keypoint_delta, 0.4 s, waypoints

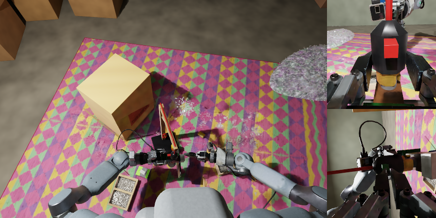R 93 1114 328, -97 16 18, 16 99 -4, 6. L 34 1140 326, 100 2 8, 8 1 -100, 40. Camera 1476, -2 88 48, 100 2 0

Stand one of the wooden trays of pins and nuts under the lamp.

R564528501507530534534580503 L495496501502508471498507528
